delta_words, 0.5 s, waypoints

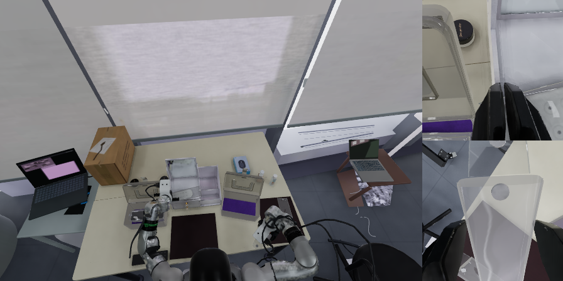R 246 947 242, -4 99 -17, -67 10 73, 55. L -220 926 443, -2 70 71, 100 -1 3, 3. Camera 1071, 0 76 65, 100 0 0

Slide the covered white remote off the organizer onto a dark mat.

R left 66 down 20 near 23 tipnear 3 cw 17 close 17 L right 3 up 2 near 6 tipaway 0 close 1
